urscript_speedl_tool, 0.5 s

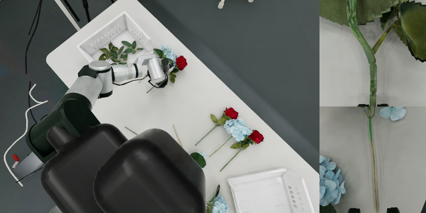R 99 914 -293, 43 90 8, -43 28 -86, 23. L -5 1015 343, 8 99 7, 68 -1 -73, 5. Camera 1056, 0 98 18, 100 0 0

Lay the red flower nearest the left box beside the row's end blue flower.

speedl(in_tool([0.000, 0.000, 0.000, 0.00, 0.00, 0.00]), a=5) # right
rq_move(185) # right
speedl(in_tool([-0.002, -0.001, 0.017, 0.00, 0.00, -0.01]), a=5) # left
rq_move(255) # left
